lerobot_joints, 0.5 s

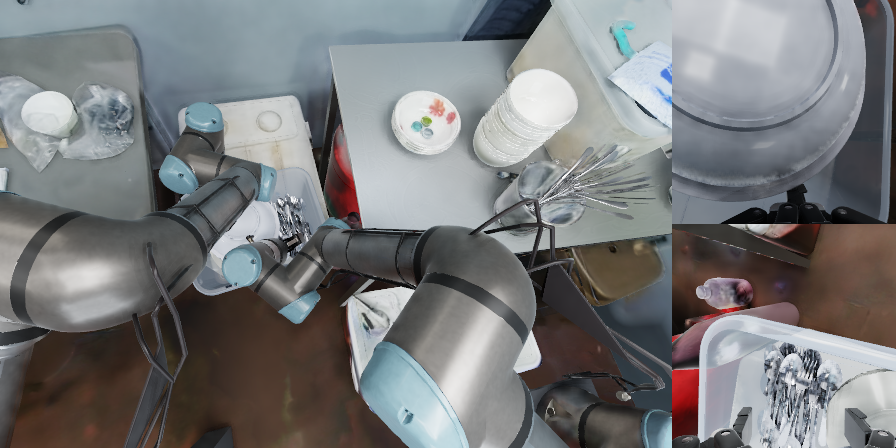R joints 130 -24 84 -153 -117 23, 524 60 -230, 32 -31 -89, -22 90 -39, 74. L joints 64 -22 69 -124 -86 -41, 700 233 -233, -16 16 -97, -24 95 19, 0. Camera 259 88 701, 31 -18 -93, -22 -97 11
{"right_j1.pos": 130.0, "right_j2.pos": -24.1, "right_j3.pos": 83.8, "right_j4.pos": -152.6, "right_j5.pos": -116.6, "right_j6.pos": 23.2, "right_grip.pos": 85, "left_j1.pos": 64.4, "left_j2.pos": -22.3, "left_j3.pos": 68.5, "left_j4.pos": -123.7, "left_j5.pos": -86.3, "left_j6.pos": -40.6, "left_grip.pos": 0}

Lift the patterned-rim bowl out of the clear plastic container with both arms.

{"right_j1.pos": 130.5, "right_j2.pos": -27.8, "right_j3.pos": 86.3, "right_j4.pos": -152.3, "right_j5.pos": -116.7, "right_j6.pos": 24.9, "right_grip.pos": 85, "left_j1.pos": 63.8, "left_j2.pos": -25.3, "left_j3.pos": 70.3, "left_j4.pos": -121.7, "left_j5.pos": -87.4, "left_j6.pos": -39.6, "left_grip.pos": 0}
